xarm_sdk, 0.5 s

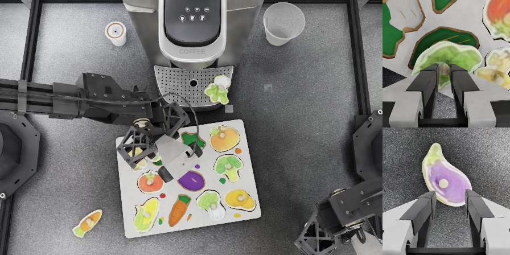R -165 -268 51, -18 -18 -97, -66 75 -2, 28. L 15 77 39, -10 -7 -99, -65 76 1, 10. Camera -138 -1 792, 25 1 -97, 0 -100 -1
right.set_servo_cartesian([-165.4, -267.9, 51.1, -179.1, -15.0, -138.6])
right.set_gripper_position(332)
left.set_servo_cartesian([14.6, 77.1, 38.5, 179.3, -6.8, -139.2])
left.set_gripper_position(116)

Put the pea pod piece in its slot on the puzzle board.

right.set_servo_cartesian([-163.4, -274.0, 27.4, -179.1, -15.1, -138.4])
right.set_gripper_position(340)
left.set_servo_cartesian([11.2, 72.4, 26.4, 179.5, -6.8, -139.1])
left.set_gripper_position(0)
